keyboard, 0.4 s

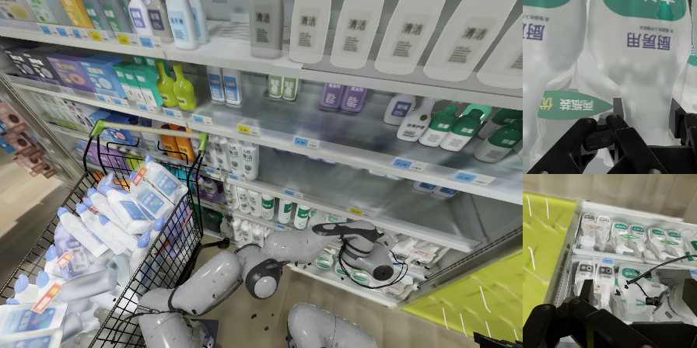R 577 680 56, 8 91 40, -98 0 18, 88. L 494 968 529, 23 54 81, -97 1 26, 47. Camera 1134, -1 73 68, 100 1 0

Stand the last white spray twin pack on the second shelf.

L> f1 z21
